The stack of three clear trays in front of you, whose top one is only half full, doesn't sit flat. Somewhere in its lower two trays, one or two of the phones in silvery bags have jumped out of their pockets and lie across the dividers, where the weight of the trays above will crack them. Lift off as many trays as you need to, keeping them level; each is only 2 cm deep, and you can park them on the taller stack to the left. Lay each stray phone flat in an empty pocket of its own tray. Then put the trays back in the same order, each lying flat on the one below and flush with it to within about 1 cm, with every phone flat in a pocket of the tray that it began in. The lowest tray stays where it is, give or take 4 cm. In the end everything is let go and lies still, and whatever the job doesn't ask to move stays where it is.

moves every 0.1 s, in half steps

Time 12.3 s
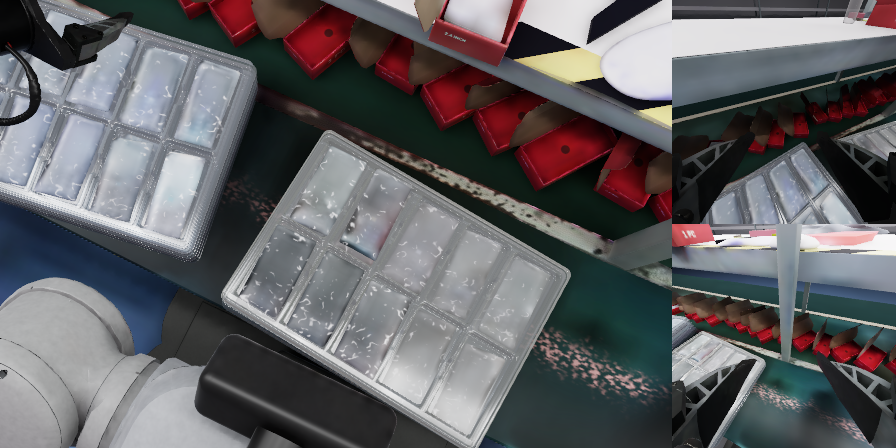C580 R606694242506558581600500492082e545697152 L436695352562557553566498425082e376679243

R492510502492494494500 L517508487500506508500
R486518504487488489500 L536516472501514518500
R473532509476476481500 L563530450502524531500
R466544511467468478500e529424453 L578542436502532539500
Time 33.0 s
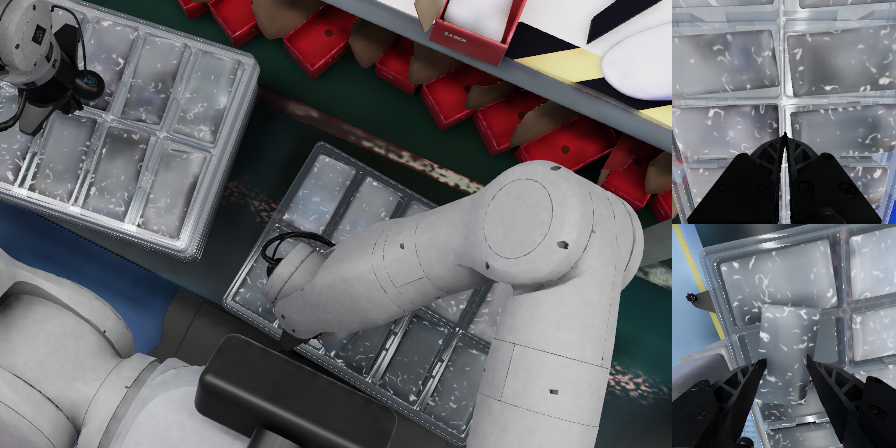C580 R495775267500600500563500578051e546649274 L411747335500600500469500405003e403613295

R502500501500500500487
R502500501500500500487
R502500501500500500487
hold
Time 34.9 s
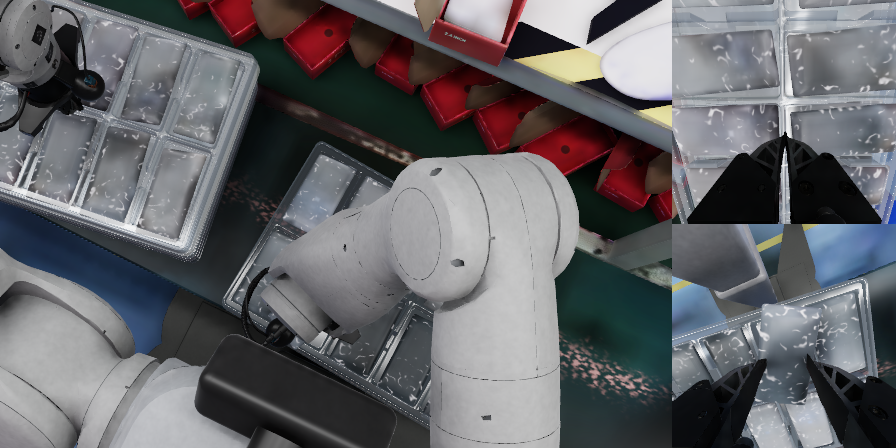C580 R494770268500600500425500566051e527632274 L411747335500600500469500405003e403613295

R505518505501442498490e510524506
R495530497498470501490
R494534493498488501490
R497534497e523546508
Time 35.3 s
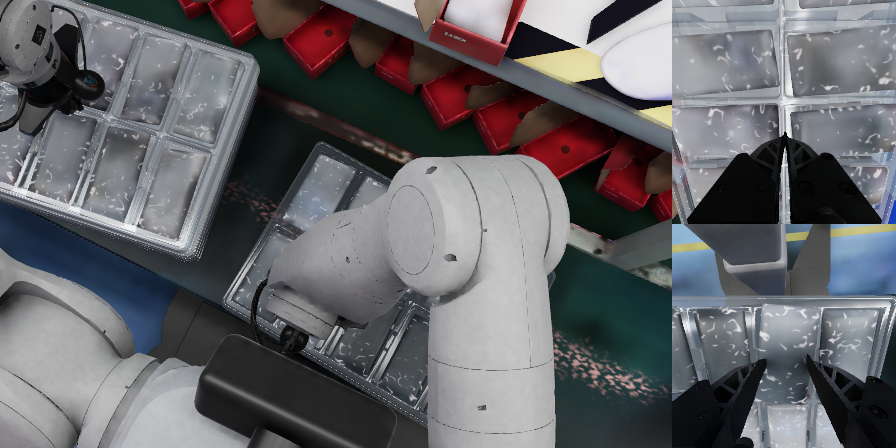C580 R495776269501600501412500548051e527636275 L411747335500600500469500405003e403613295

R497526497e537544509
R492518494
R493508496
R495502497
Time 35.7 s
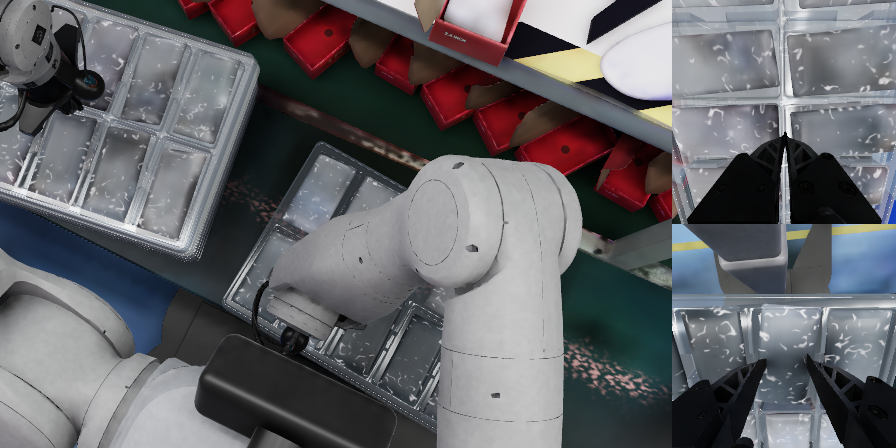C580 R495779269501600500413500549051e531642276 L411747335500600500469500405003e403613295

hold
R496500499
hold
R497500497
R497500497
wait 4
R500500500500498500514
R500500500500498500509
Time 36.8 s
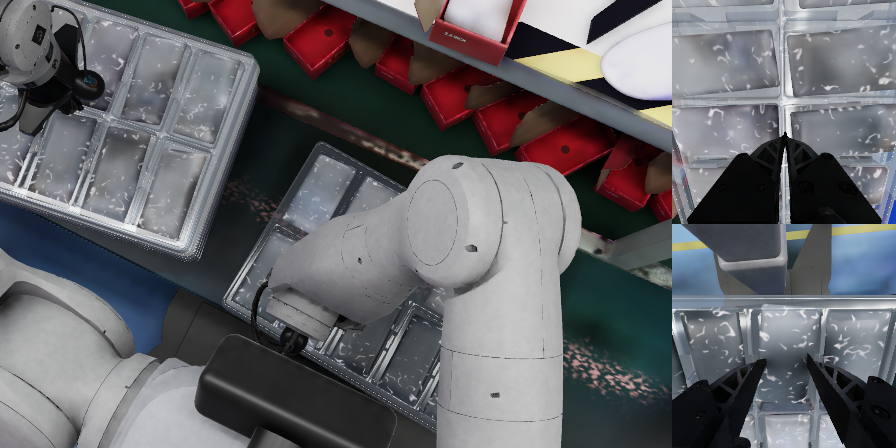C580 R494779268500600500412500548057e531642276 L411747335500600500469500405003e403613295

R500500500500500500506
hold
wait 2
R500478500
R500458500
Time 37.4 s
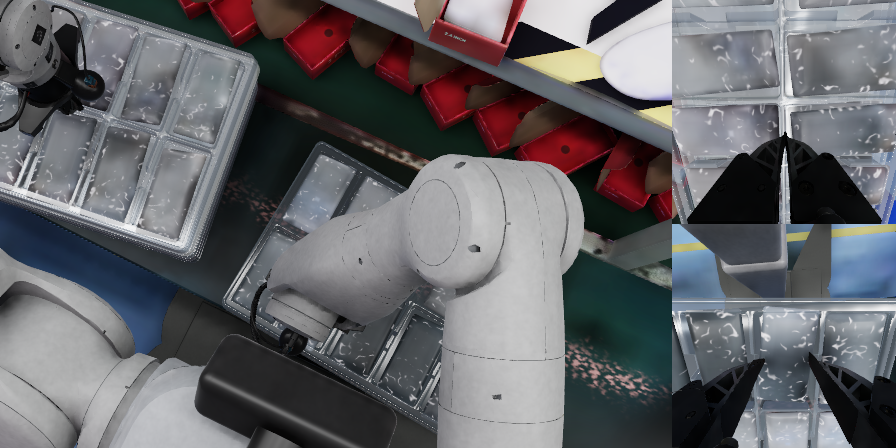C580 R494777268500600500412500548060e531641276 L411747335500600500469500405003e403613295

R513434501501508502500e551454489
R524420498500514500500e572446483
R558426491500536500500
R583438484501554502500
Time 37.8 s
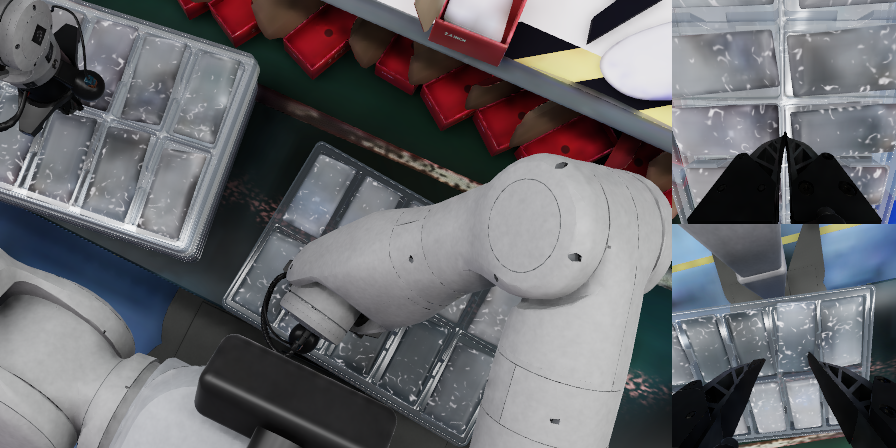C580 R500763267500600500420500559060e544631272 L411747335500600500469500405003e403613295

R604450479500562500500
R610454477500564500500
R610454477500566500500
R610454477500566500500
